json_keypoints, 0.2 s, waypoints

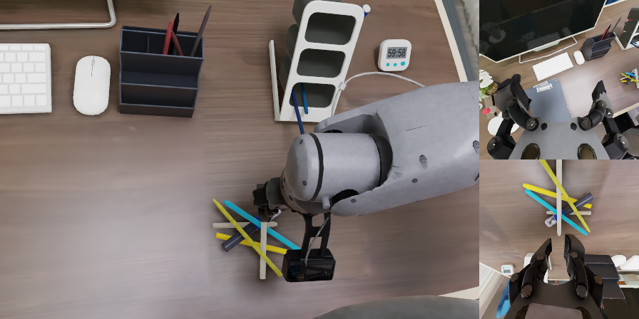R 281 -45 100, 3 0 -100, 5 100 0, 24. L 357 450 368, 77 -29 -57, -37 -93 -3, 121. Camera 155 185 802, 27 -24 -93, -12 -97 22
{"right": {"points": [277.7, -44.6, 220.1, 279.7, -66.9, 100.2, 281.7, -23.3, 100.1]}, "left": {"points": [265.1, 484.0, 437.4, 330.9, 384.4, 366.1, 383.3, 514.7, 370.9]}}

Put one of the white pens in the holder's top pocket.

{"right": {"points": [278.4, -44.7, 220.4, 280.7, -67.0, 100.4, 283.0, -22.3, 100.5]}}
